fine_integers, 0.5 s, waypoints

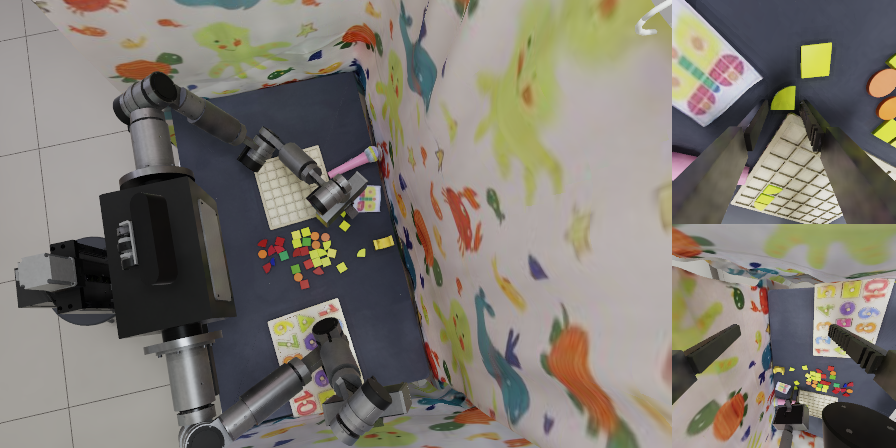R 376 -374 319, 28 -1 -96, -96 1 -28, 92. L 401 107 17, 0 0 -100, -84 -55 0, 32. Camera 317 -184 1439, 4 17 -98, 98 -22 0
37641,-37419,31922,-20579,20824,-3074,9200,40077,10688,1711,-27610,14957,-43,3234

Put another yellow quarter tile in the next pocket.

37627,-37426,31920,-20573,20836,-3072,9200,40217,10793,1376,-27659,14865,-41,2486
